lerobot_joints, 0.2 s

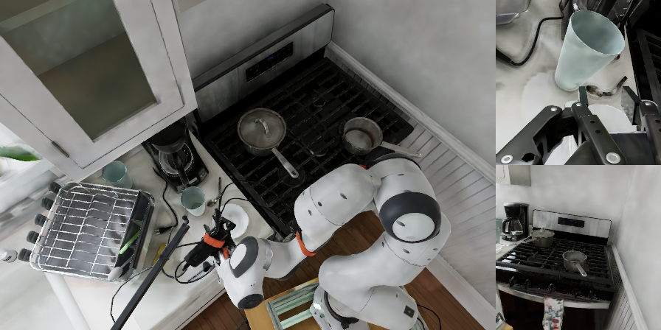R joints -52 31 105 -158 -115 114 -74, 374 319 143, 84 9 -54, 34 -86 38, 40. Camera 50 316 1198, 41 -16 -90, -37 -93 0
{"j1.pos": -52.2, "j2.pos": 30.8, "j3.pos": 105.0, "j4.pos": -158.1, "j5.pos": -115.3, "j6.pos": 113.8, "j7.pos": -74.0, "grip.pos": 45}

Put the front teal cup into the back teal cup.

{"j1.pos": -65.3, "j2.pos": 39.9, "j3.pos": 103.2, "j4.pos": -157.8, "j5.pos": -130.5, "j6.pos": 132.2, "j7.pos": -86.7, "grip.pos": 45}
